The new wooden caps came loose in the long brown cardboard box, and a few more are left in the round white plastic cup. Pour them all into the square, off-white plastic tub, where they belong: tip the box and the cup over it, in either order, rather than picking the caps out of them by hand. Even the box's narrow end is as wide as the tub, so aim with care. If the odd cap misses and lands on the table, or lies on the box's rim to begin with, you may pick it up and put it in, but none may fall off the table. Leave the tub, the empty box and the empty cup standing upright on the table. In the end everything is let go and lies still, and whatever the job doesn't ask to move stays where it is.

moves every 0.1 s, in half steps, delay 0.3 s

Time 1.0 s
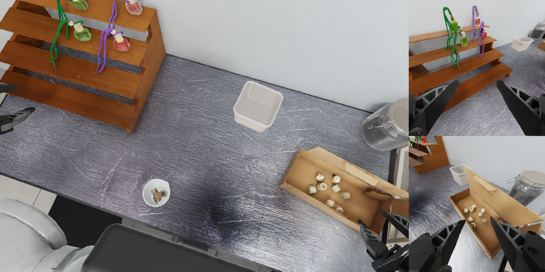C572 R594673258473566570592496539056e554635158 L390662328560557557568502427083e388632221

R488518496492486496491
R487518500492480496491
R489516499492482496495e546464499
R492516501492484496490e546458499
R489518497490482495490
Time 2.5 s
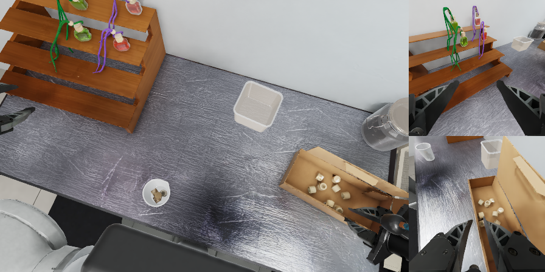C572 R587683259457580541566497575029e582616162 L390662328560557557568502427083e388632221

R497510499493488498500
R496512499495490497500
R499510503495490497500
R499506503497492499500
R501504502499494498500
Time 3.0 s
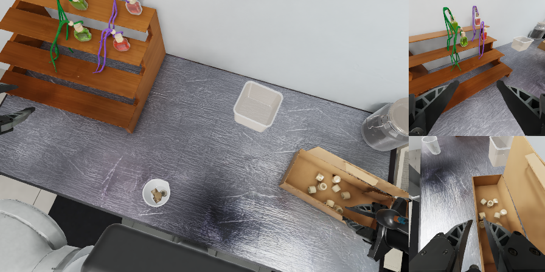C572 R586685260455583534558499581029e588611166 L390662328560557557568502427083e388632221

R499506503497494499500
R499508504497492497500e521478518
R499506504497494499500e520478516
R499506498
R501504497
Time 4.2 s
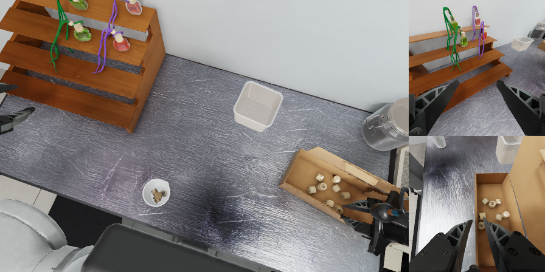C572 R586687261454585527551500586027e594607171 L390662328560557557568502427083e388632221

R491510505
R491510503
R491510505
R491512505
R492510507
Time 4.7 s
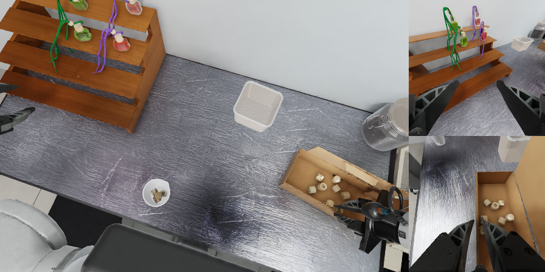C572 R583691262454585527550500587022e595606173 L390662328560557557568502427083e388632221

R493510504
R493510504
R495508504
R499504503
R499504503500502500494
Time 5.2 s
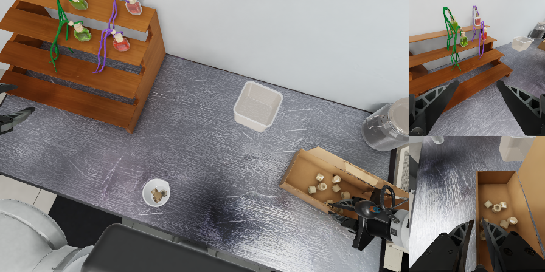C572 R581694263454585527550500587022e596606175 L390662328560557557568502427083e388632221

R497506503500502500494
R495506504
R495506504
R497506503
R497506503
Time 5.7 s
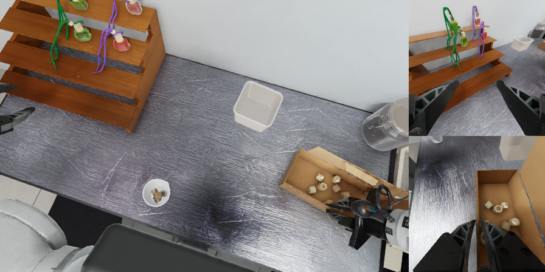C572 R580696263454585527551500586017e596605175 L390662328560557557568502427083e388632221

R497506503
R497506503
R497506503
R497506505
R497506503
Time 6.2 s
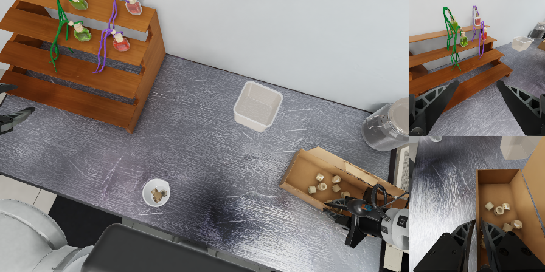C572 R579697264454585527550500586016e597605177 L390662328560557557568502427083e388632221

R499504503
R501502502499500498484
R501500502499500498484
R501500502500500500495
hold
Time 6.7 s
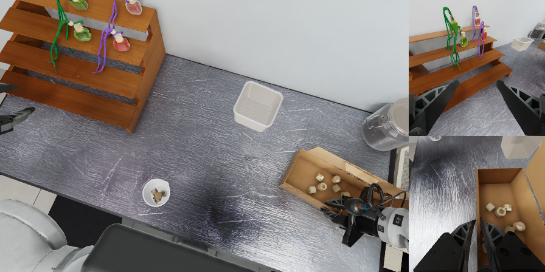C572 R578699264454585527551500586011e598605178 L390662328560557557568502427083e388632221

hold
hold
hold
hold
hold
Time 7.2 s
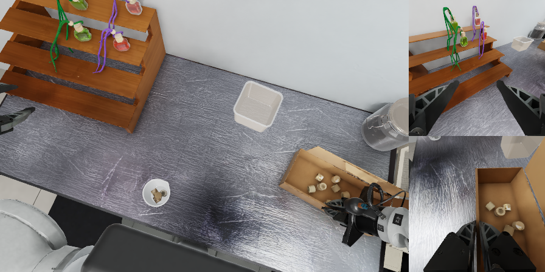C572 R578699265454585527551500586005e598605178 L390662328560557557568502427083e388632221

hold
R500488500
R500478500
R498470501497500492496
R498470501493500485496
R493468504491498484496
R493470504490498482496
R495470504489496480496
R493470504490496482496
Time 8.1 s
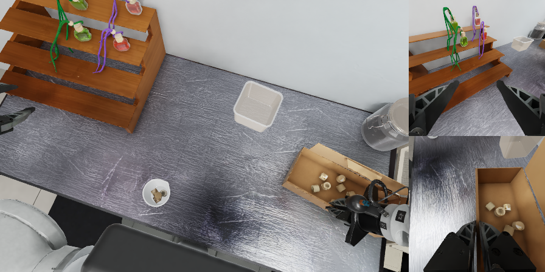C572 R579693265460589523552500586005e597604176 L390662328560557557568502427083e388632221

R494468506492498482496
R494468506492498482496
R494468506490498482496
R494470508490498482496
R494470508490498482496
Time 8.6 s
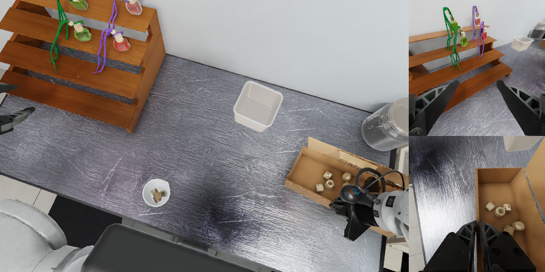C572 R578687265476596514551500586005e600599181 L390662328560557557568502427083e388632221

R494470508490498482496
R492472509492498482496
R493472511492496482496
R493472511490496482496
R495472510490498482496
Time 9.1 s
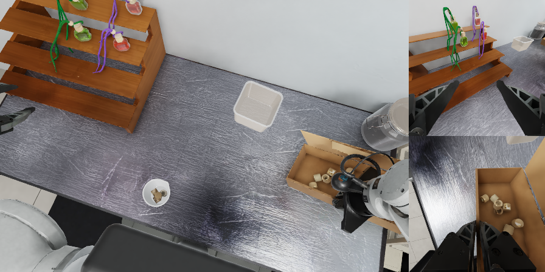C572 R578680267492600504552501586005e605589192 L390662328560557557568502427083e388632221

R495484504494498489496
R497496503
hold
hold
hold
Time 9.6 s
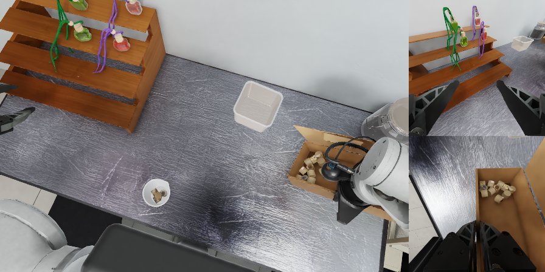C572 R577674269505600497550500586005e606579204 L390662328560557557568502427083e388632221

hold
R502500499e500502494
R509498503504500499496e500504487
R522496508508500497496e499504479
R529496511511498494496e497506473
R537496515513496494496e498512469
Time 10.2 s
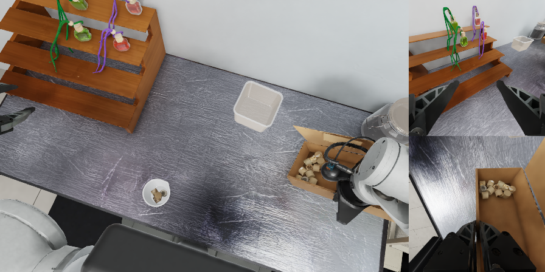C572 R577674269505600498550500586005e606579204 L390662328560557557568502427083e388632221

R537494517515494493496e496518463
R537494521516494492496e496524461
R530494528519492494496e494532464
R522496533519488494496e493538466
R513496540521486493496e494546475
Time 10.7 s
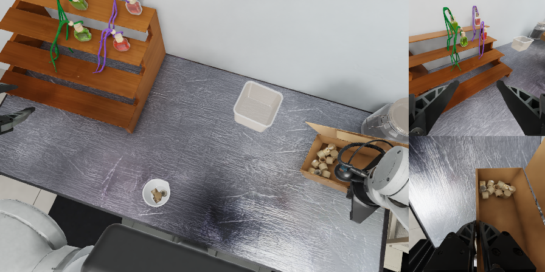C572 R586673273511599509547487587005e606583197 L390662328560557557568502427083e388632221

R501496546521482495496e494552481
R488496553521478495496e494558489
R479492562520474491496e494574500
R464490575524468490496e492596509
R446484592527460487496e489618516
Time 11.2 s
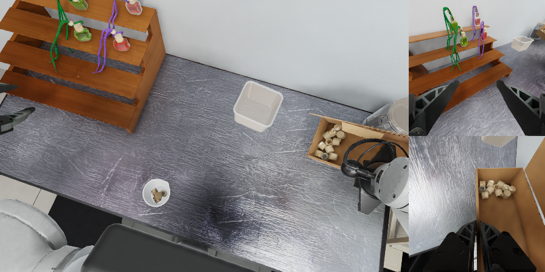C572 R591672283514595528535468588005e605590192 L390662328560557557568502427083e388632221

R433478596527458487496e485638524
R430476582521462487496e480650522
R441470570518468485496e476660516
R441464568518468485496e473668513
R444464561516470484496e469674508
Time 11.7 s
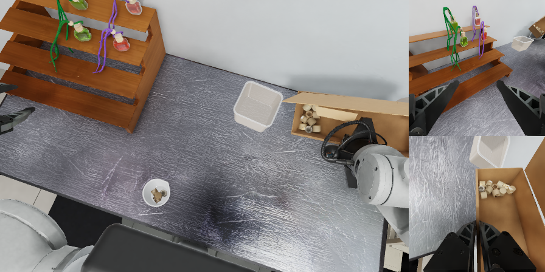C572 R581667302513585550506449586005e606590200 L390662328560557557568502427083e388632221

R449466551514474485496e468678504
R458472539511480488496e467682496
R469480527508486491496e468684485
R480486515504490494496e468684475
R491494505e469684464
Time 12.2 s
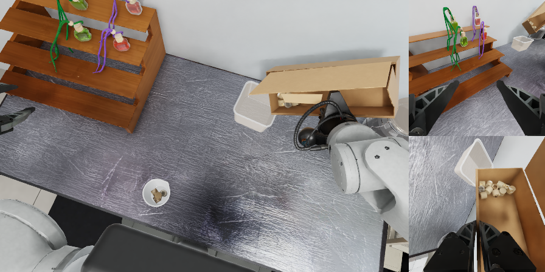C572 R568659318509576565478438575005e607589212 L390662328560557557568502427083e388632221

Re468686460
Re468686460
Re468686460
Re468686460
Re468686460
Re468686460
R506498498e501498497
R521494493501500496496e502494487
R542490486501502491496e501488470
R556484479501502489496e500486456
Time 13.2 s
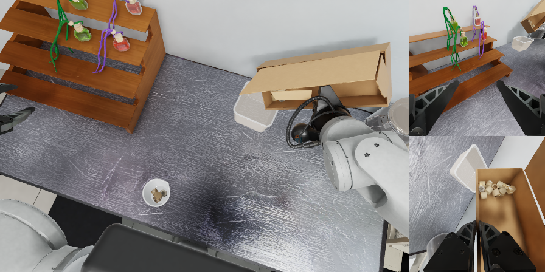C572 R565656320508574567472437572005e607589214 L390662328560557557568502427083e388632221

R566482471500502487496e499488441
R571478466500502487496e496494432
R567480461501502491496e492504425
R556482460503502495496e488516420
R540486461504500499496e483530425
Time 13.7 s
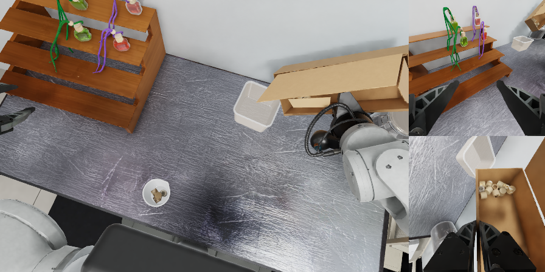C572 R576653315514573567466440572005e607587204 L390662328560557557568502427083e388632221

R519488468504496501496e480542433
R499494477506494504496e477558444
R475492489509490508496e475574456
R458488501512488511496e475578470
R448486509511486509496e476572485
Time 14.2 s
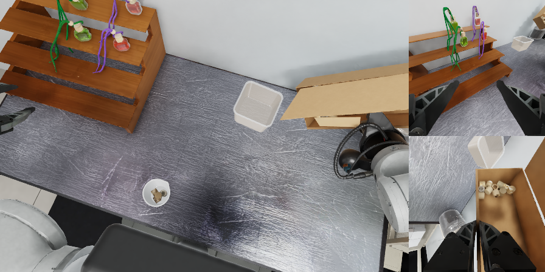C572 R587650306516571569463440571005e603593187 L390662328560557557568502427083e388632221

R446486514509486508496e480566498
R446486516509486508496e485554505
R456486515508488506496e487540506
R472490510506492504496e491524505
R487494506e496512501
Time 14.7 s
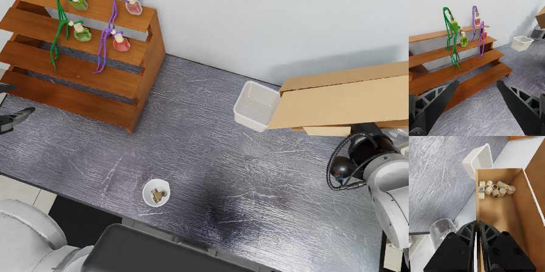C572 R576648306503566575459432561005e598610181 L390662328560557557568502427083e388632221

R497498503
hold
hold
hold
R499504503
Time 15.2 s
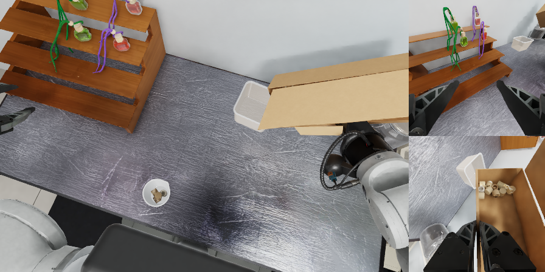C572 R571647308498564577458430557005e596615182 L390662328560557557568502427083e388632221

R496506508502502499496
R494510515504504499496
R490512520506504500496
R488514521
R488516521504502499496
R491514522506502498496
